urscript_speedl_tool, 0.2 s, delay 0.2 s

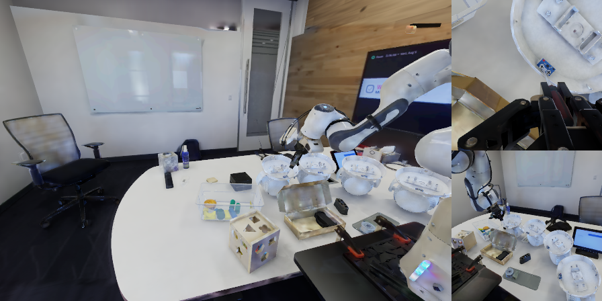R 359 391 867, -11 91 39, 56 -27 78, 14. Camera 655, 1 35 94, 100 -3 0

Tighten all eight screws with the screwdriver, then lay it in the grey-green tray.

speedl(in_tool([-0.001, 0.002, -0.002, -0.02, -0.02, -0.02]), a=5)
rq_move(255)
